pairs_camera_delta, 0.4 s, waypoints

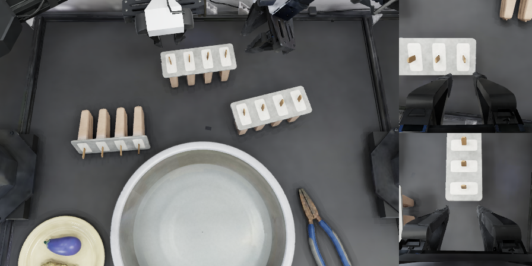R 100 -195 742, -60 32 73, -13 -94 31, 37. L -64 -188 729, 4 53 85, -99 14 -4, 27. Camera 795, -1 -30 -95

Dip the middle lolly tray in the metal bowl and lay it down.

R: position x=-7 y=-3 z=-4 rotation rx=+0.6 ry=-0.9 rz=-0.5 grip=-1 | L: position x=+0 y=+0 z=+0 rotation rx=+0.1 ry=+0.0 rz=-0.1 grip=+1
